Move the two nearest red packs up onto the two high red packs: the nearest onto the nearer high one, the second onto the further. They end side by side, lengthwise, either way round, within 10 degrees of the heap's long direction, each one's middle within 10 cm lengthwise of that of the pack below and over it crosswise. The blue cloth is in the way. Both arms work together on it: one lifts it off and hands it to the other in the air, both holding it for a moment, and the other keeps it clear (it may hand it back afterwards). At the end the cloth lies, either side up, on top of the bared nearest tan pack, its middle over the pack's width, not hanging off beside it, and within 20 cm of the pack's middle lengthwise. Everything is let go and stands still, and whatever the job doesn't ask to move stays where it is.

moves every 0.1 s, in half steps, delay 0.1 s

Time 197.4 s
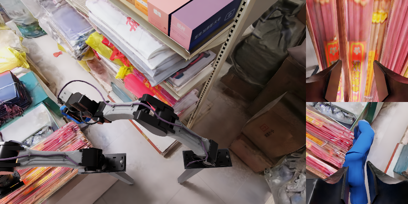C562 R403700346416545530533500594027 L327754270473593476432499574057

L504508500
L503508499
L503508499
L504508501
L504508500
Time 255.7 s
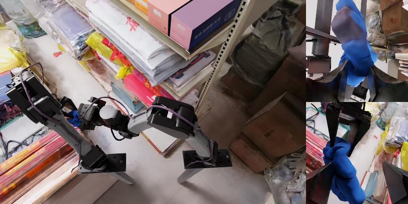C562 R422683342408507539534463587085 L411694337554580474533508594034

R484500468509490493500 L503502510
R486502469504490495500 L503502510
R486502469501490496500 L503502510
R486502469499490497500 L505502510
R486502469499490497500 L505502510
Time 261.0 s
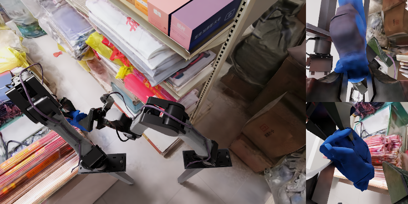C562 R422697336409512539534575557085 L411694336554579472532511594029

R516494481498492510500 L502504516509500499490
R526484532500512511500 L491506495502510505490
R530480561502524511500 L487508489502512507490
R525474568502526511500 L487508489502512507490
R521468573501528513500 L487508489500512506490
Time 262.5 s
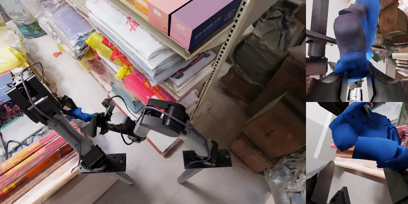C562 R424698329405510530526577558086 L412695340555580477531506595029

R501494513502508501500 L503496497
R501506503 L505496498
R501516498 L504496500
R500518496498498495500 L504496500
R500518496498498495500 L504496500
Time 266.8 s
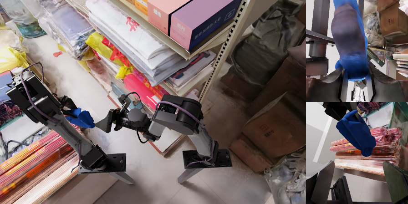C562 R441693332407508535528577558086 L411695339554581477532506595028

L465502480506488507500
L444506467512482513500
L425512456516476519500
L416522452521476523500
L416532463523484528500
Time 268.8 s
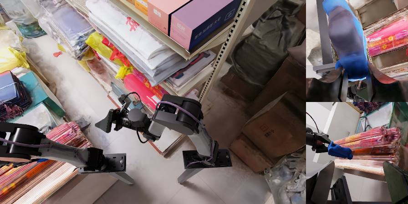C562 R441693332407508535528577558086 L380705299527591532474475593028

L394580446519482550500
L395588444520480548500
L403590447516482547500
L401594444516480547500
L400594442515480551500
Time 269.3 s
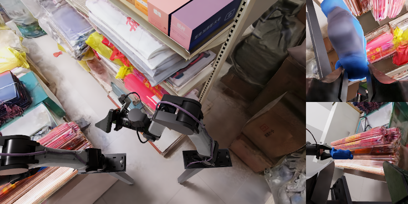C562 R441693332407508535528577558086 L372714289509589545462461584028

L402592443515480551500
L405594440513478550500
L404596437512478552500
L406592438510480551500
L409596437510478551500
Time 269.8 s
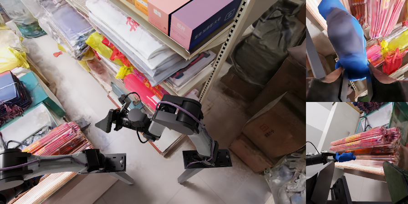C562 R441693332407508535528577558086 L365726280492584554454448572028

L409596435512478552500
L411588435509480553500
L415592437511482554500
L411592435510482557500
L415574443504488555500
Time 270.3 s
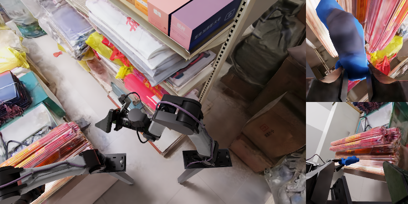C562 R441693332407508535528577558086 L362741274476575562449436557028

L426572452505492553500
L433570457507496554500
L437578458509496555500
L451580461508498552500
L457564468505498549500
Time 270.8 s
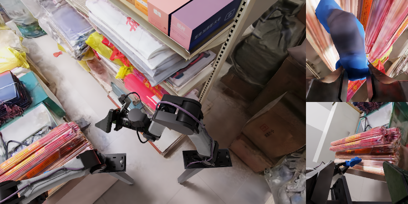C562 R441693332407508535528577558086 L358752270463563568452424545028

L456554470501500548500
L456550470497500546500
L460550470496500543500
L466550472496498539500
L469548475494498536500
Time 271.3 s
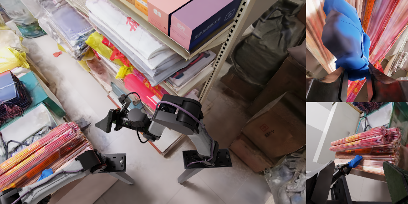C562 R441693332407508535528577558086 L356758269457554573459417537028

L471542476493500534500
L473544476491500533500
L473546475491500533500
L479548477494498532500
L481546478493498529500
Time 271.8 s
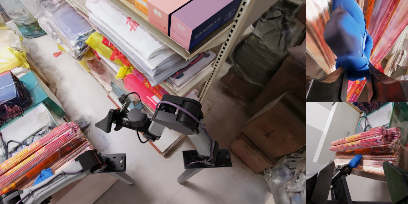C562 R441693332407508535528577558086 L355761268455549574463414535028

L482540480492498527500
L480534479490498526500
L478534479488498525500
L480534479488498525500
L478534479488498525500
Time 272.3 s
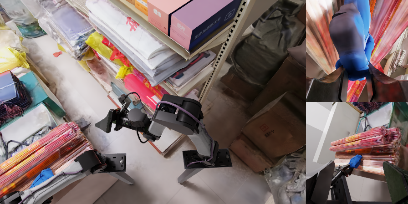C562 R441693332407508535528577558086 L355762268454547575464413533028

L478532479488500525500
L476526480486500525500
L474518479485500522500
L476512480484500519500
L479510483485500516500
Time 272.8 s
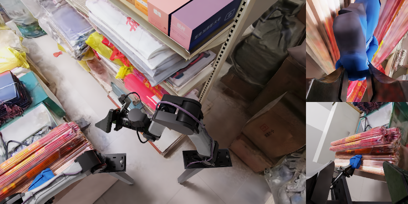C562 R441693332407508535528577558086 L355765268451545575468411532028

L482508486489500513500
L489506489493500508500
L492504493494500504500
L495504496
L499502497
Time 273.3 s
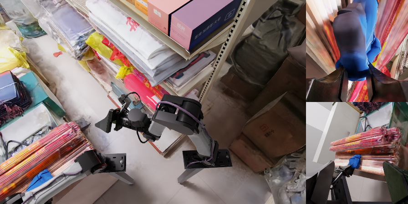C562 R441693332407508535528577558086 L353766266448545573473411536028

hold
hold
hold
hold
hold
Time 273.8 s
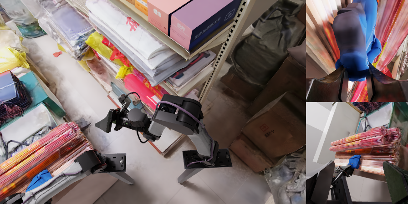C562 R441693332407508535528577558086 L352766266448545572474411537028

hold
hold
hold
hold
hold
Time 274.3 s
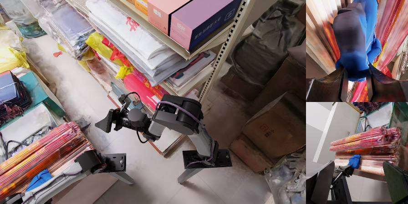C562 R441693332407508535528577558086 L352766266448545572474411537028

hold
hold
hold
hold
hold
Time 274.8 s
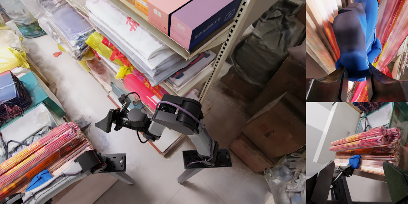C562 R441693332407508535528577558086 L353766266448545572474411537028

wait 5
L502500494
L506502490
L506502490
L504504489
L498502493494502500514
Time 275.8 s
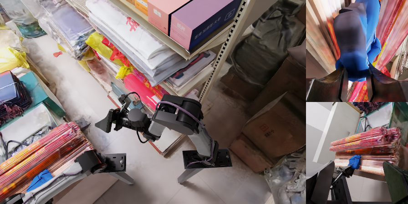C562 R441693332407508535528577558086 L354766265448545573472411536028

L495500496490502498507
L493494497484502496515
L487486501482502495509
L481482493475500492518
L478484491469502490511
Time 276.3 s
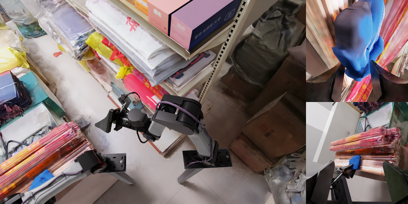C562 R441693332407508535528577558086 L356766266451552570466415540047

L476486491469502490511
L477490487469502490505
L475490488479500498500
L475490486486500503500
L474490490493500508500
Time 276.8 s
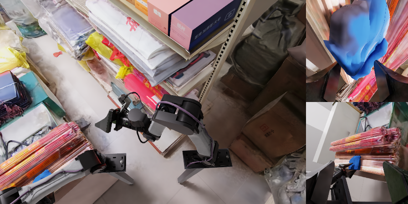C562 R441693332407508535528577558086 L357766265459567562458425552059

L474488490493500508500
L476488491492502510500
L476488491494502510500
L476488491494502510500
L478488496496502509500
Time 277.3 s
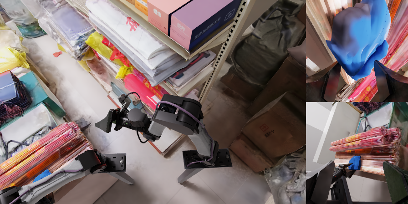C562 R441693332407508535528577558086 L356766264459568560457427553059

L484488498500502506500
L489490500
L495494502
L496494500
L496494500
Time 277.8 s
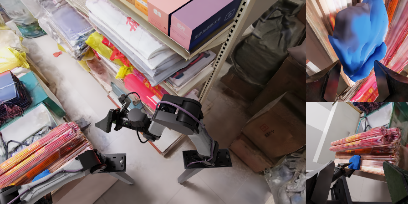C562 R441693332407508535528577558086 L354765264457568559460427555059

L496494500
L497496501
L500496504
L502498505
L505498504
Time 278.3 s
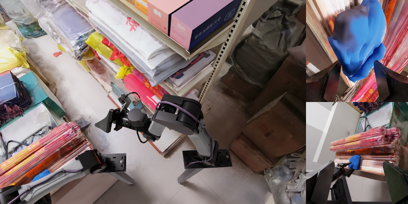C562 R441693332407508535528577558086 L353765264456568559461426555059

L505500504
L504500501
hold
hold
hold
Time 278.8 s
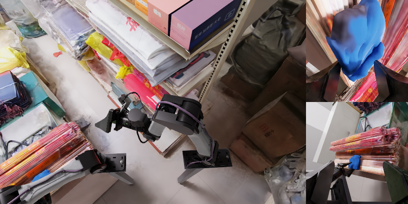C562 R441693332407508535528577558086 L353764264457567560460426554059

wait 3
L503502497493500497500
L506504496486500492500
L509504488481500488507
L514504486478500485507
L516506487481498484505
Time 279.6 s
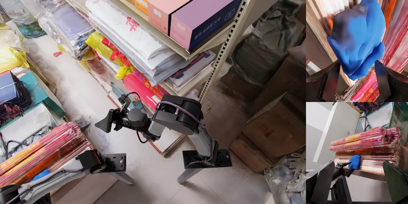C562 R441693332407508535528577558086 L353764263458570558460428557064

L524510488479498481500
L528512489480498479500
L530512490482498480500
L524510494485496483500
L520508497491496486500
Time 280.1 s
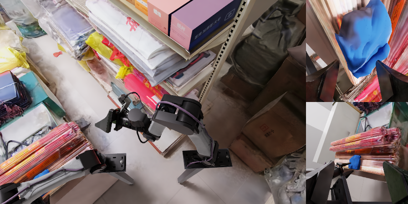C562 R441693332407508535528577558086 L354764260462577551457436564066

L519508501492496486500
L515508499494498489500
L514506501495498492500
L513506501495498492500
L512504502497498492500
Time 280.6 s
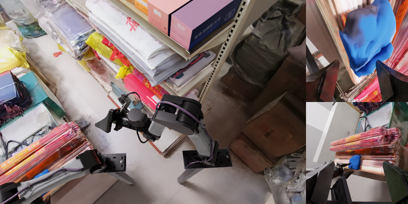C562 R441693332407508535528577558086 L355764260464579549455439565066

L506504500
L504502500
hold
hold
hold
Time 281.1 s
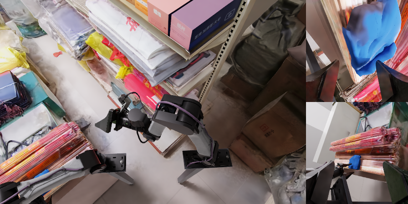C562 R441693332407508535528577558086 L357765260466581547452442566066

hold
L500488500500500500506
L501478498500500500506
L503450497500500500511
L505428493499500502508
L499408487498498499511
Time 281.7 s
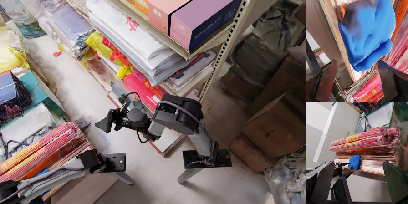C562 R441693332407508535528577558086 L357760260466581547452442566077

L491400479497496497507
L473404466491490490505
L460410454486486482500
L446420445483482478500
L445426444482482480500
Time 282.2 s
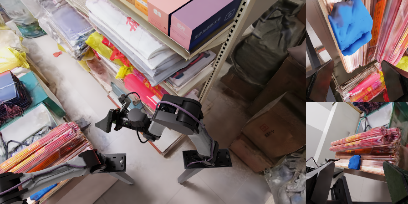C562 R441693332407508535528577558086 L351741254466585541448447567086

L463446464486486480500
L479464477492488482500
L494482487494492487500
L499494491497494492500
L498498493
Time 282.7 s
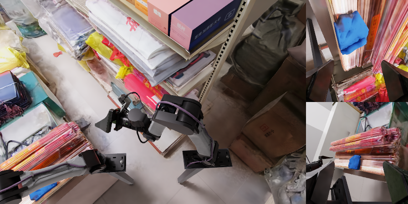C562 R441693332407508535528577558086 L345732248471590532439457567086

L492498493
L490498492
L490498492
L490496492
L490496494
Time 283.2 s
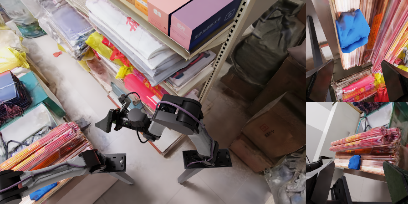C562 R441693332407508535528577558086 L345732248472591531438458566086

L491498495
L494500498
hold
hold
L501504503
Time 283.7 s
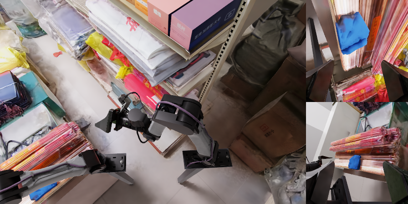C562 R441693332407508535528577558086 L344731247471591530438458567086

L502504501
L502504501
L502504501
L502504501
L502504501
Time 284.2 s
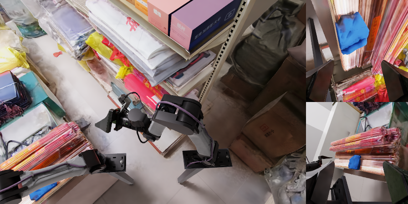C562 R441693332407508535528577558086 L344731247471591530438458567086

L502504501
hold
hold
hold
hold
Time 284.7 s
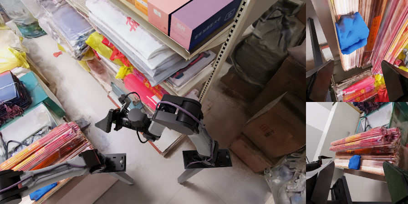C562 R441693332407508535528577558086 L344731247471591530438458567086

done
